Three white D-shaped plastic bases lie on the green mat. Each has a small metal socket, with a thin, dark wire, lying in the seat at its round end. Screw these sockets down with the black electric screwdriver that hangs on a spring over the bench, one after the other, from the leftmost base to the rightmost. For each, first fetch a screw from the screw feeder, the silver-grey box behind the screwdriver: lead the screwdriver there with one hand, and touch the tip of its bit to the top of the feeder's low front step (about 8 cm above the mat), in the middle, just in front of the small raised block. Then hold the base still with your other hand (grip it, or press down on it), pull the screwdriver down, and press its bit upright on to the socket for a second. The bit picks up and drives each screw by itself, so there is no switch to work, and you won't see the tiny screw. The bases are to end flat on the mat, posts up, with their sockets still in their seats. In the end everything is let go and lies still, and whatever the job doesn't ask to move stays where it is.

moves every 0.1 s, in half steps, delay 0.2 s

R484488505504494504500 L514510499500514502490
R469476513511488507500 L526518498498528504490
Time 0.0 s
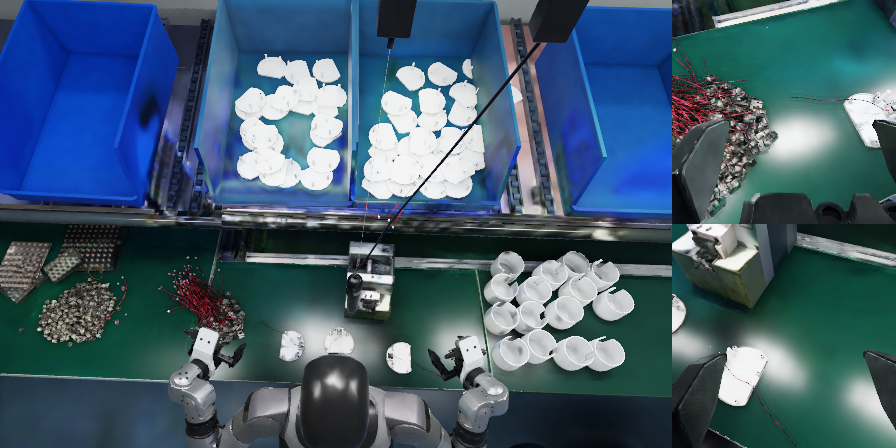C560 R571756314466558574593506537081e572754253 L439759318536558573591497458082e437757257

R438450524521474514500 L540528498496542504482
R417434532528464520500 L546532498497548506487
R401422535532458523500 L550536498497552506480e489478485
R395420534530456525500e510502591 L552536497499554508486e483470487
R388424532530454525500e504498588 L556534499499556506479
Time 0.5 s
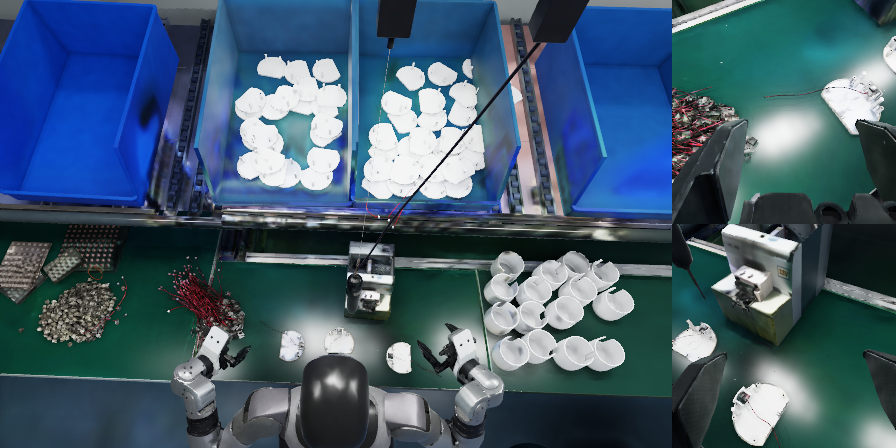C560 R563748318454546576587507549081e573756260 L444763318549559564581497441061e437757256

R384430531528452526500 L554532501500554504486
R382440525530450525500 L550536498498554504480
R380452523528452526500 L548540496499554506486e476478526
R403470517524464518500 L546542496497554506480e473472533
R425480511517472511500 L546542496497554506487
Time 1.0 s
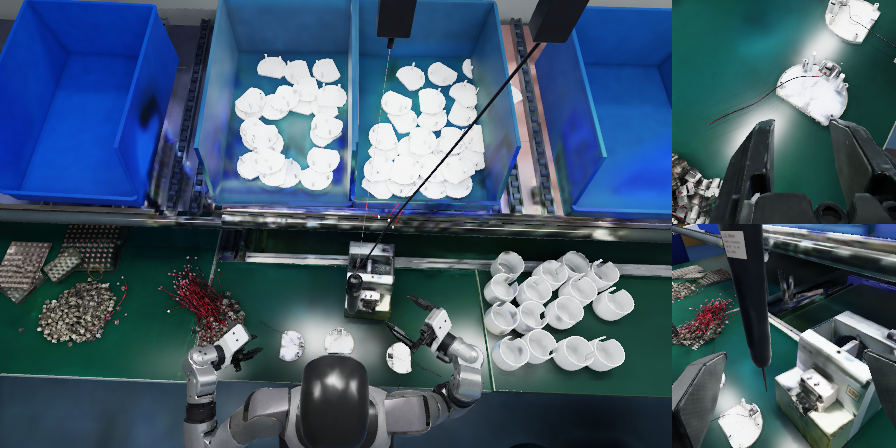C560 R538730327422512562563505578081e572757281 L456772318568564536548499412026e433753258

R460492506510484503500e496504496 L542536498498546502484
R480494504506492501500e511498487 L534536497498540504490
R490496497504494500500 L518524496498524502500e490486525
R490492495504494502500 L508512497500512502500e489484511
R494494497
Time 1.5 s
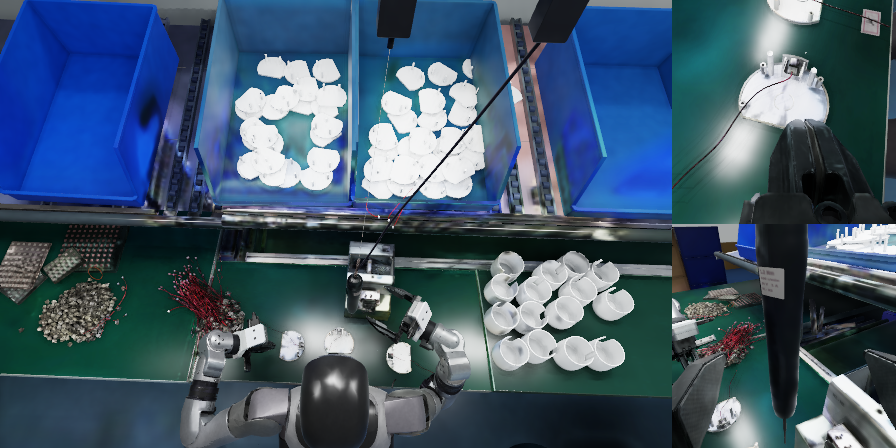C560 R527728330415501552552502585081e567760286 L464780318573567512517499402000e430751265

R494496497 L504494504
R494496497 L502492504
R496498498 L502494502
L500494502
L500496502
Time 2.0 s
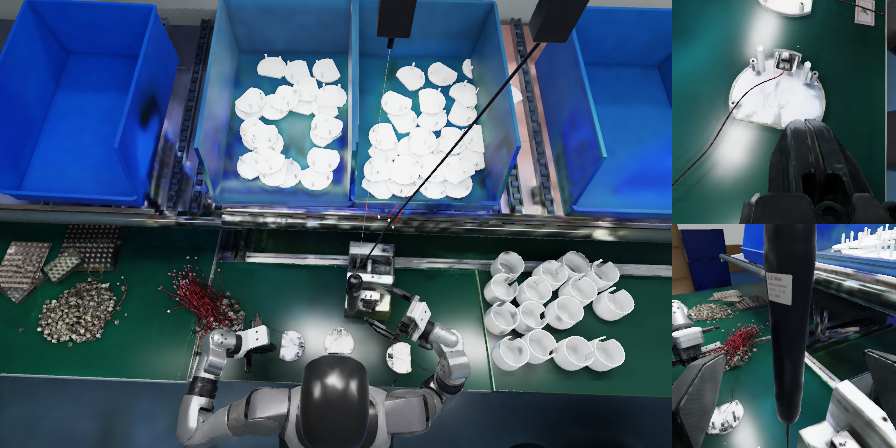C560 R526727330414500550550501586081e567760285 L465782317573568507512498401000e429749267

L500496502
hold
hold
hold
hold
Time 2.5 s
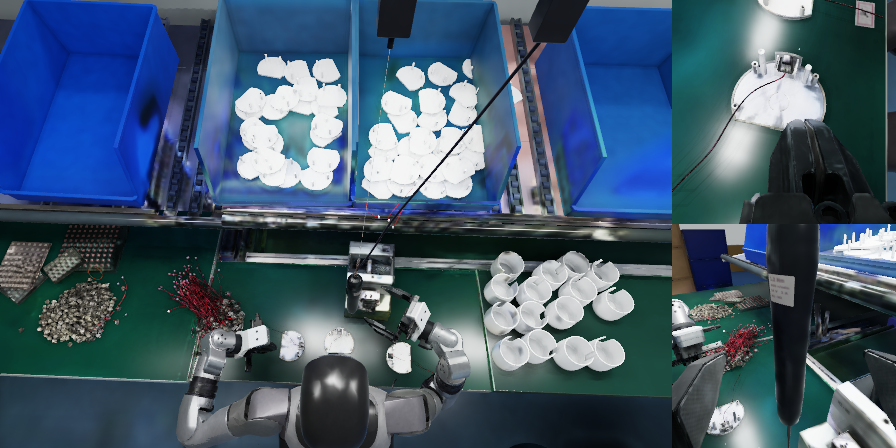C560 R526727329413500550550501587081e567760286 L465781317573568508512499401000e429749267

R489498507
R475498514
R452498528498500500492
R435502536498500498492e478494542
R429504541498500498482e478492540
R429504537498498498486
R442500529498498500485
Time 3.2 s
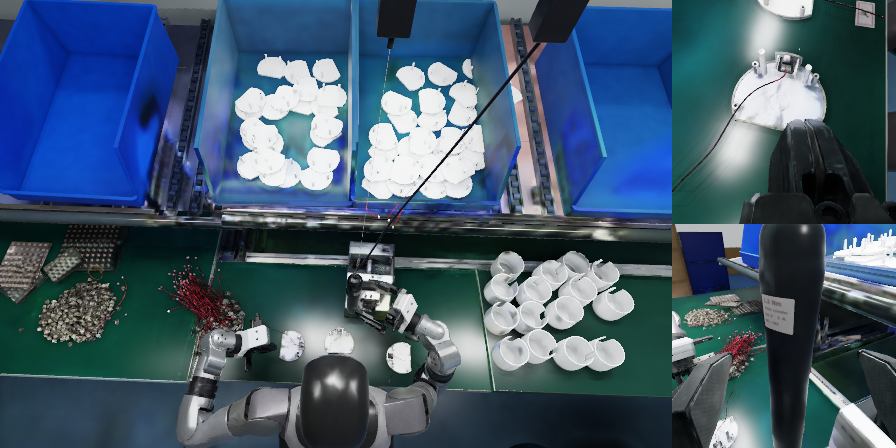C560 R518726335414499551551500586071e562760293 L465781317573568508512499401000e429749267

R456502526498502498492
R480504518498502498460e501494508
R491504509500502498460e508494499
R498500502500500500460
R496498498500498502467
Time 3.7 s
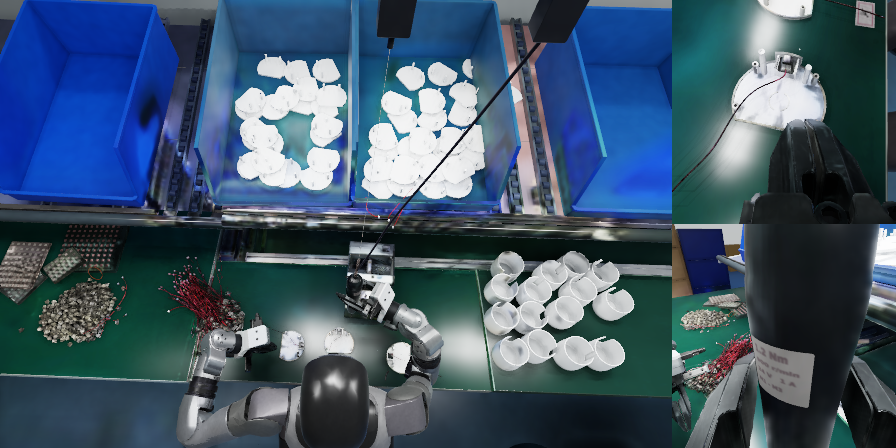C560 R508726340414501551551500586038e558759298 L465781317573568508512499401000e428749267

R498498498500498502467
R500498500500500500467
hold
hold
hold
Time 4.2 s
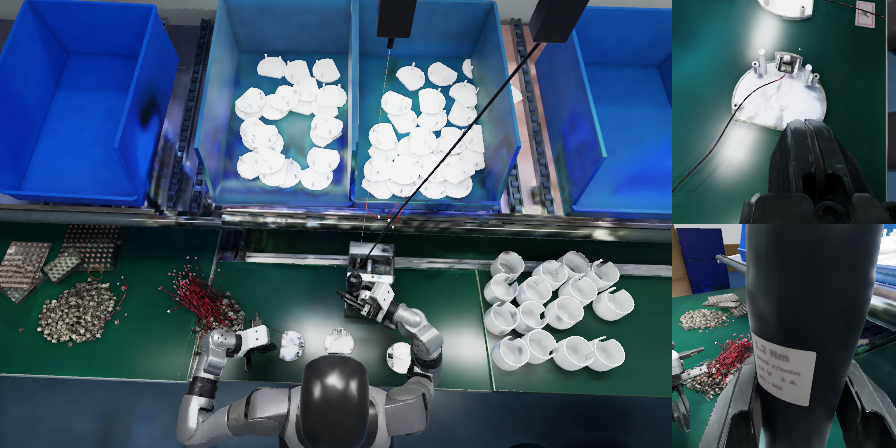C560 R507726340414500550550500586034e559759297 L465781317573568508512499401000e428749267

hold
R510486505500496500490
R521472512500492500490
R547472528500488502490
R566480538500486502490
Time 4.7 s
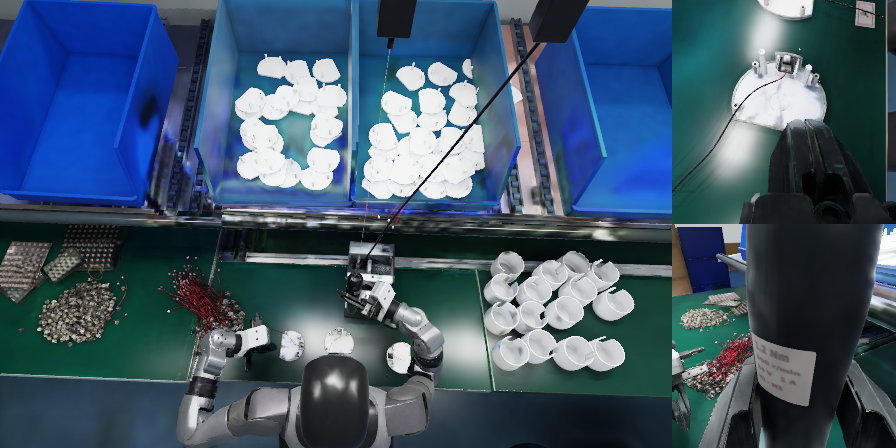C560 R508725341413501549549500587034e560757298 L465781317573568508512499401000e428749267

R568490544502492502490
R558494539502494502490
R530508519
R517520513
R505528506
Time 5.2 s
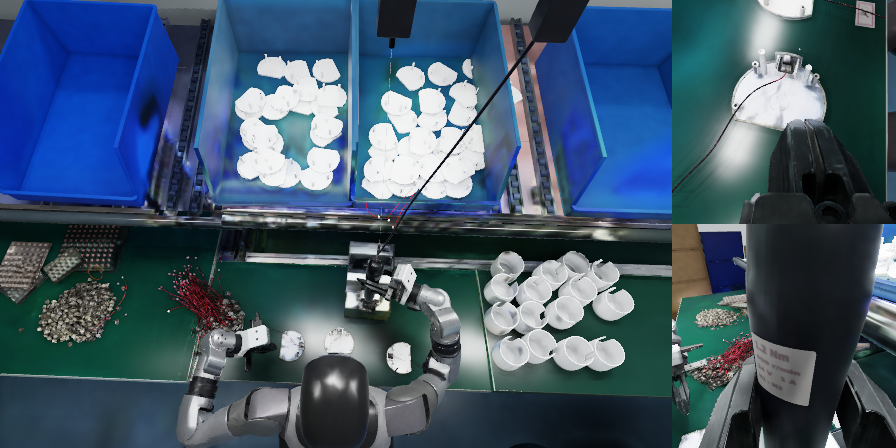C560 R519722347409500541541501591034e568751298 L465781317573568508512499401000e428749267

R502530504
R502528504498502496490
R505528506493504495490
R503520506493504495490
R505520506493504495490
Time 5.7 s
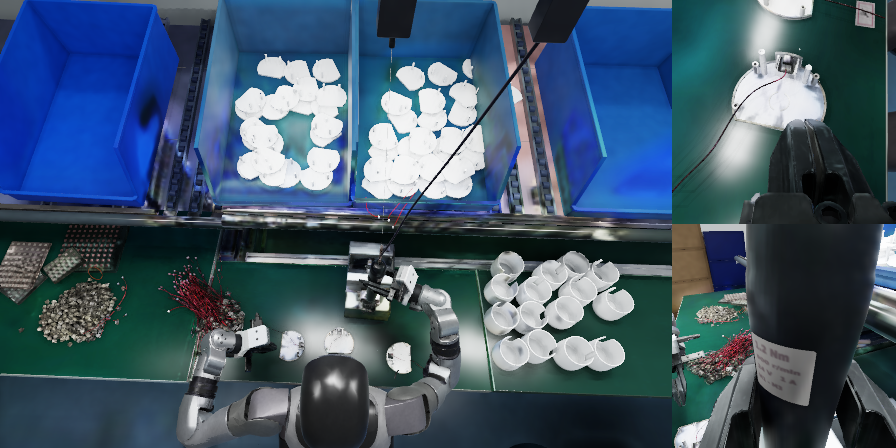C560 R520727347408499539539501592034e568753295 L465781317573568508512499401000e428749267

R505518506493504495490
R505518506493504495490
R505518506493504495490
R505518506493504495490
R505518506493504495490
R507518505494504497490
R507518505494504497490
R507518505494504497490
R505518508493504495490
R505518508493504495490
R505518508493504495490
R507516507494506497490
R507516505494506497490
R502492500498500498490 L514510503
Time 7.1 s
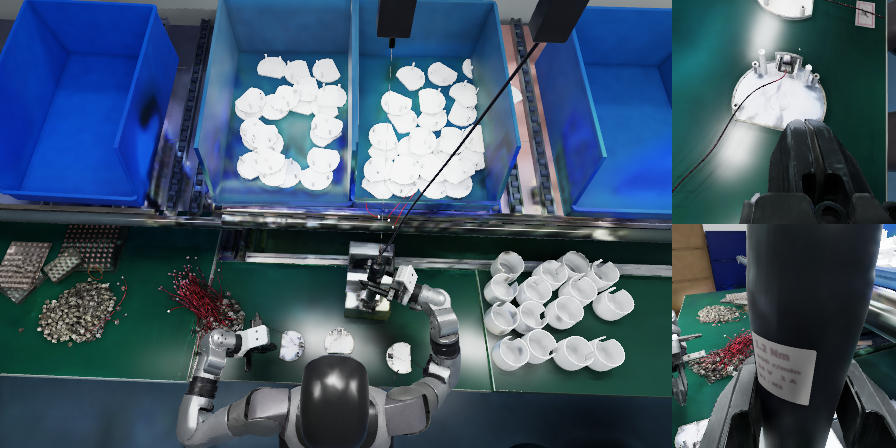C560 R520727347408499539539501592034e568753296 L465781317573568508512499401000e428749267

R499470492500496500490 L529518505
R482468480500488500490 L533536505
R463466467504482502490 L526548502
R430484456506476501490 L514550499e507512505
R405500446504472502490 L506546495e504508504
R388512438504468502490 L502538496
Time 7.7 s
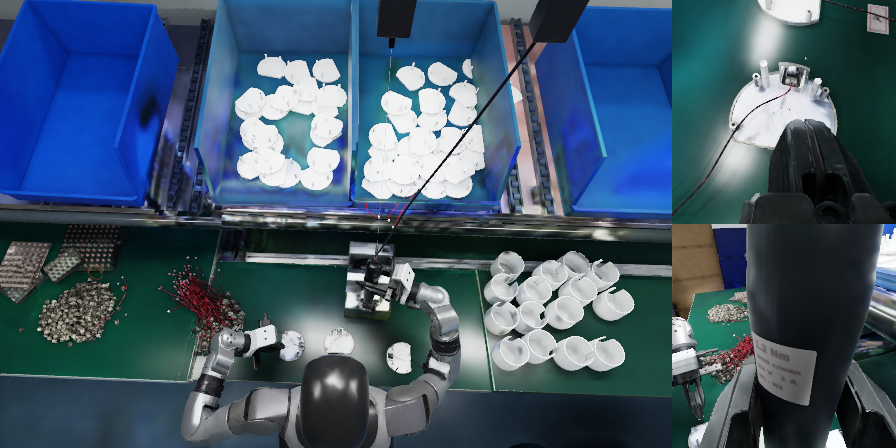C560 R516724345406501534534502594034e567751299 L470786319574567509512500401000e430751268

R384518434502468500490 L502534498
R382524434502468498490 L495532494494500505500
R382528434502468498490 L489530489491498507500
R388534438504470498490 L491520491493498507500
R392534441504470498490 L493518491492498505500
